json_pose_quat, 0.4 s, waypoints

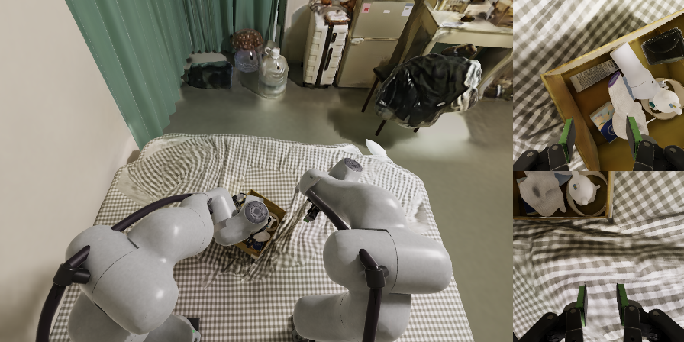R 410 -261 143, -7 28 -96, 85 -49 -20, 37. L 365 2 137, 27 12 -96, 55 -84 5, 62. Camera -90 -16 1215, 56 -3 -83, -3 -100 1
{"right": {"position": [0.410, -0.261, 0.143], "rotation": [0.141, -0.862, -0.486, -0.041], "gripper": 0.037}, "left": {"position": [0.365, 0.002, 0.137], "rotation": [0.020, -0.947, -0.286, -0.146], "gripper": 0.062}}

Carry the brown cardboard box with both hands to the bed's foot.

{"right": {"position": [0.482, -0.156, 0.136], "rotation": [0.152, -0.864, -0.478, -0.041]}, "left": {"position": [0.321, 0.007, 0.143], "rotation": [-0.011, -0.880, -0.456, -0.131]}}
